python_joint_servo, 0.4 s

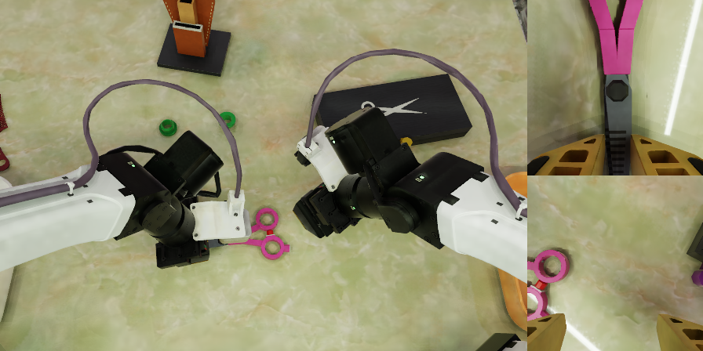R joints 36 81 46 -28 -1 -4, 261 -113 78, 35 28 -89, 64 -77 1, 60. L joints -44 96 51 -34 9 38, 209 75 15, 3 -24 -97, -99 -14 1, 16. Camera 2 3 707, 42 -4 -91, -2 -100 4
right.servo_j([0.629, 1.407, 0.811, -0.497, -0.025, -0.066])
right.gripper.move(0.060)
left.servo_j([-0.770, 1.682, 0.892, -0.585, 0.157, 0.671])
left.gripper.move(0.016)

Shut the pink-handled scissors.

right.gripper.move(0.061)
left.gripper.move(0.000)
